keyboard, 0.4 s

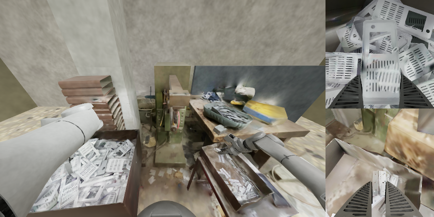R 488 709 497, -17 89 43, 81 -12 57, 32. L -631 658 359, -21 98 -5, -58 -8 81, 94. Base. Camera 1405, 0 50 86, 100 0 0

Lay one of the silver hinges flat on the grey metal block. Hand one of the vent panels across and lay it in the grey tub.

R> a10 r46 s27 x13 L> a4 r23 w12 e7 j3 x17
